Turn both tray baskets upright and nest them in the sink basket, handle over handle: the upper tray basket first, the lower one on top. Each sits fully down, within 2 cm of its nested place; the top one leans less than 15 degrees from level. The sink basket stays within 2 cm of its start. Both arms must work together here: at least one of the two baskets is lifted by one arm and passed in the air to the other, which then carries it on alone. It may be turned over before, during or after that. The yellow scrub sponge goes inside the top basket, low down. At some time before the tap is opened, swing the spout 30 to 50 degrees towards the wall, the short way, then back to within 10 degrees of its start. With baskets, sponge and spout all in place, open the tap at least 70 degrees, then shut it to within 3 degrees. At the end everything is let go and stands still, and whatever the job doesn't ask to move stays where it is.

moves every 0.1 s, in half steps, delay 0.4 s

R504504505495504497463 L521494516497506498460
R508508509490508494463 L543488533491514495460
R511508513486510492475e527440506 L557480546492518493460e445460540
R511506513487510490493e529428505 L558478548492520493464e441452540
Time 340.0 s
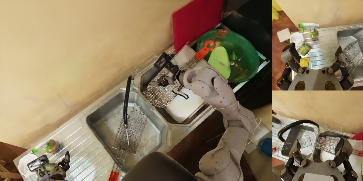C565 R519705371433559545557502582121e614720318 L406733277458559569585499553121e437744173

R520506518489514487500 L552480546490520497476
R512502511494508494500 L533486530495512497489
R508500509493506496500e508468502 L534486529495512497500e459452523
R510506510488510493500e501470507 L547488535491514495500e450436532
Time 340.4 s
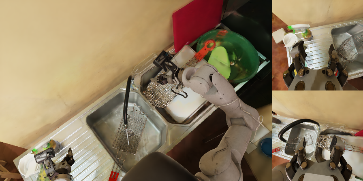C565 R520707372438566543562507578085e616714319 L416731284469565570590498543065e430739179

R516506516489512491500 L552480543490518497500
R506498510493506496500 L532486529494512499500
R504502509493506496500 L537486528497510498500e479462529
R508506511488510493500e489484512 L554488530495514497500e479458537
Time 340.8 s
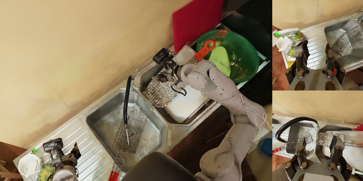C565 R523709374445572541567510573084e617707321 L425729291478569569594496534055e423731186

R509508512486512492500e491472511 L560482536496518500500
R508498509493508496500 L539488524498510499500
R508498509493506496500 L544492520503510499500
R510506510488508493500 L557492521503512502500e490468522
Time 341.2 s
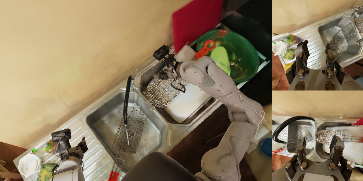C565 R524710376450578539572512569084e614705323 L434726298486572568597495525055e418724193

R513506514486512492500 L572488527503514502500e488460530
R510496510493508496500 L541490514503508504500
R510496510493508496500 L545490514503510502500
R512504511490510494500 L559490517505512503500e497476526
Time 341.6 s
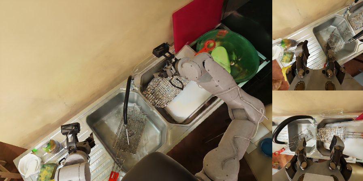C565 R526712377456583535576514564084e613700324 L444724303493572569598494517055e417720200

R513506514489512491500 L575488522508514502500e497468533
R507498508494506494500 L546492512505508503500
R507496508493506496500 L549494511505510503500
R509502512488510493500 L561490518505512503500
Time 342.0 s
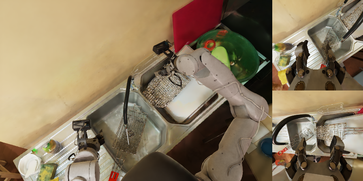C565 R528714379462587531581515557084e613694325 L454722306496570571599495510055e416715204

R513506514486512492500 L576488520507514504500e508474543
R508498511494506494500 L546492512505508503500e500470525
R508498511492508493500 L545496514503508504500
R510506510486510492500 L558496523505510503500
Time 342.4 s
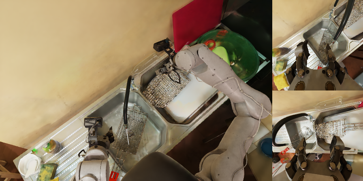C565 R530715381467591526585516551084e611687326 L465720309500567574600497502055e416711210

R513504514489512491500 L561496525506512501500
R514504517487514490500 L550510533503510502500
R515508518483516490500 L544518543503508502500
R520512521484518488500 L531534552
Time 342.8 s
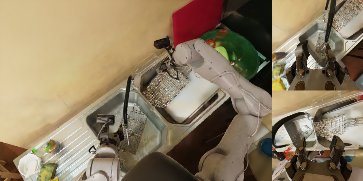C565 R531716383473594520588515544084e608680326 L476719313504564577600499496055e418709217

R522514522486518488500 L517544555
R513506514493512492500 L506534533
R514508515495512493500 L501526526
R519514515492518493500e475474500 L496526532
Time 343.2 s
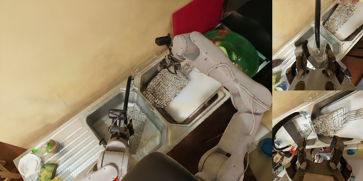C565 R534718386481598511593514533084e603673327 L485721321508561579600500490055e423710224

R528522520493522492500e478476499 L487526527500502500500
R530520524499522490500 L481518517
R528524523499524493500 L469508510498504499500
R529528521501524494500 L461504508497504501500
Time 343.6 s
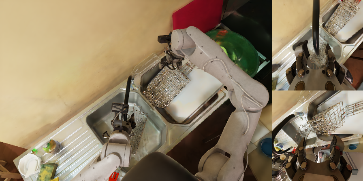C565 R537721389487599506597512522084e598668327 L484727329507562578600500490055e425713226

R532532520506526494500 L448500510497506501500
R534534521508526493500e511492492 L444500514498510499500
R536534518509526496500e512492491 L430500523497512498500e490504481
R539530520513526493500 L426502525496514500500
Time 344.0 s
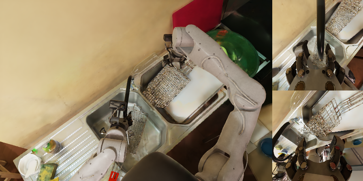C565 R543725393493599508600507505084e596666327 L480729331510562578599501487055e425715225

R522518510506514497500 L449502517498506499500
R518520508505514498500 L450500520497506501500
R525526516509522496500 L448498528497514501500
R520524509505514498500e506502497 L452496524498506499500
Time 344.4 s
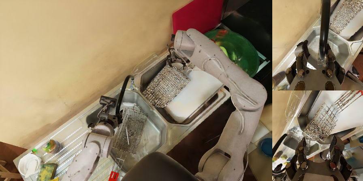C565 R550732398499599517599503486084e598666326 L469730335519564574597501475055e423714222

R520524509505514498500e493474492 L458496527498508499500
R531524518512524495500 L455496535497516501500
R539528520514528492500 L439496544497512501500
R541528521512526491500 L445494545497512501500
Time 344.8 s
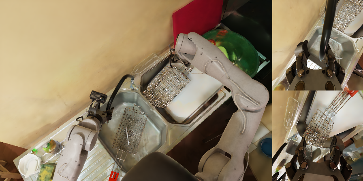C565 R554736400502598521597503475084e600666326 L459730339523566572595500470055e422712222

R539528520511526492500 L457494540497512501500
R539530520511526492500 L464492535497510501500
R539534517511526492500 L476486514497506501500
R536536518510526494500 L484478496500504500500
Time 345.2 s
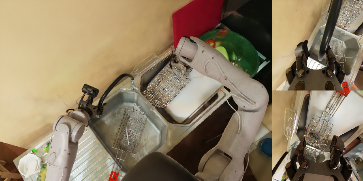C565 R559742404509596528591504458084e597661325 L450731346531568567591501458055e424707227

R534534517510524494500 L492466473
R531528515507520495500 L493462459
R524524511506516497500e476496505 L498462460
R516518509505512498500e469488503 L498472467
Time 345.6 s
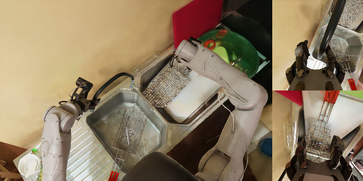C565 R566748408518593533581506441084e593660325 L445728349534569564588500452055e426703231

R517510507505508496500 L497478473e491506483
R512506507503506495500 L497482480e492504489
R510506503502506497500e472490500 L499486486
R507506504e466484499 L499490486
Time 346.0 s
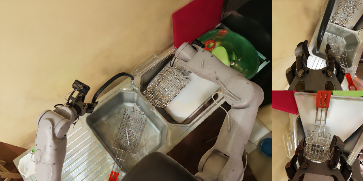C565 R571753411523591535573508432084e590661327 L444721342534568564588501452055e422702227

R509502505502502497500 L498490487
R507502504 L499490490
R506504501503504499500e471490498 L499492490
R505504503e464486498 L499490490
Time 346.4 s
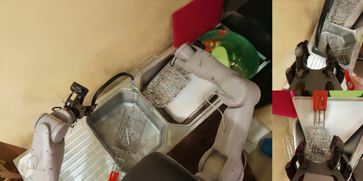C565 R572754412526590536570508429084e586660327 L443718338534568564588501452055e420703224

R508500502 L499492490
R504500500 L498494495e494488494
R502502501 Le496488495
R502502501
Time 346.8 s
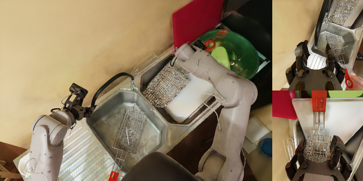C565 R573755412527589537569509428084e582658327 L443717336535568564588500452055e419702223

hold
hold
hold
R503514504497502505500
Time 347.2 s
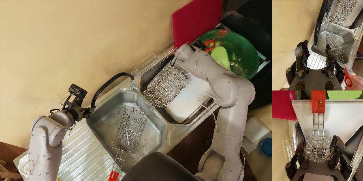C565 R573755412528589537569508428084e580658327 L443716336535568564588501452055e419701222

R505526507493500508500
R510544510489498512500
R511552513487498515500e493540521
R511536509491500511500e488526514
R516530509494500506500
R506530510492500509500
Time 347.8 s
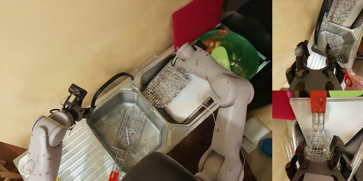C565 R574759414522592533569509428084e580661329 L443716336535568564588500452055e419701222

R509534508492500509500
R508526507494500506500
R507520504495500504500
R504516505495500504500
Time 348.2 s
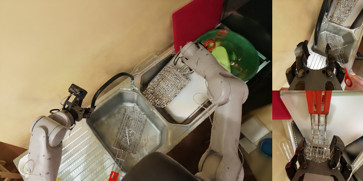C565 R575766416514595527569510428084e579667331 L443716336535568564588500452055e419701222

R504516505497500505500
R504514505498500503500
R503514502496500503500e488514505
R503514502496500503500e488516505
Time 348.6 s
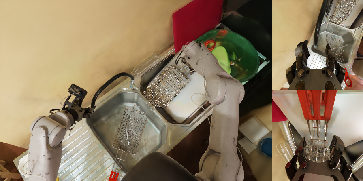C565 R576771417510597523568511428084e579673333 L443716336535568564588500452055e419701222

R505512503496498503500
R503508502
R505504503
hold
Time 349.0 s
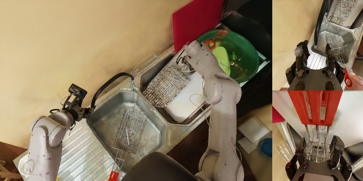C565 R576773417507598521568511428084e578676334 L443716336535568564588500452055e419701222

hold
hold
hold
R501500498500500500460
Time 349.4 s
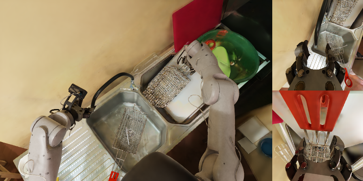C565 R577774418506598520568511428084e577678335 L443716336535568564588500452055e419701222

R501500498500500500460
R500500500500500500460
R500500500500502500460
R500500500500502500460
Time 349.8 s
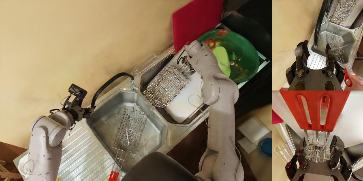C565 R577774418506598520568511428072e577678335 L443716336535568564588500452055e419701222

R500500500500500500460
R496490495500498504490
R491480492499498506490
R484464488497496510490
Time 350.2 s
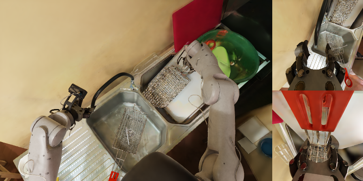C565 R577774418506598520568511428055e578677335 L443716336535568564588500452055e419701222

R476452486496496511490
R469442485496498511490
R472434489499498506490
R472426489
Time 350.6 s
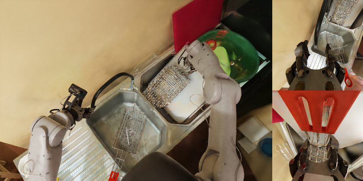C565 R577771416503598519569512429055e579674334 L443716336535568564588500452055e419701222

R472422489
R478442494 Le497488498
R480440495 Le497488498
R484430491
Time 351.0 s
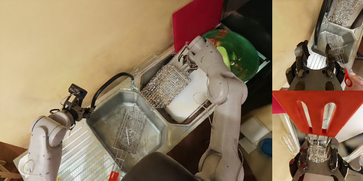C565 R572761412499599516569513429055e580667331 L443716336535568564588500452055e418701221

R481432494
R474434490505494503490 L505500498495498497500
R470432483506490501490e486448467 L510500494491496492500
R472438489506490501490e480454470 L512496495491498492500
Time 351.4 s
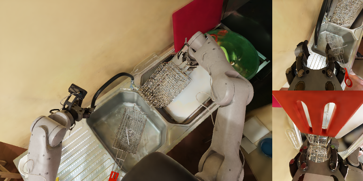C565 R569749410499599516569513429055e580659327 L443716336534568564588500452055e418700221

R465444485511486501490 L515496494488496489500
R457450474512482502490 L518492492484492484500
R457456474510484503490 L516492493488494489500e498476503
R455460474512480502490 L516492493488496489500e498472503
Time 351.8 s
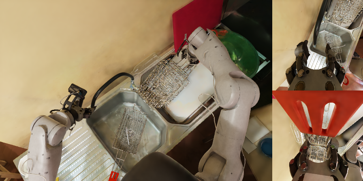C565 R565737407497598519573515433055e580651322 L444716334536571561589495454055e419699222

R446464470515476502490e498456455 L513496489484494488500
R447468468512478502490e498464460 L509498492485494489500
R450466470513478501490 L516496493486494488500
R445466467516474500490 L517496491483492486500e500476504
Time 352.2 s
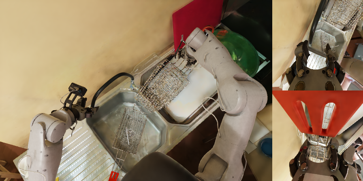C565 R558731403495596526580520443055e580643315 L447715333540573556590481460055e419697224

R447468468515478502490 L516492493488496489500e499470502
R449468469515478502490 L511494492487494490500
R444466464515474502490 L512496491483492486500
R449468469512478502490e519484470 L514498492486494488500
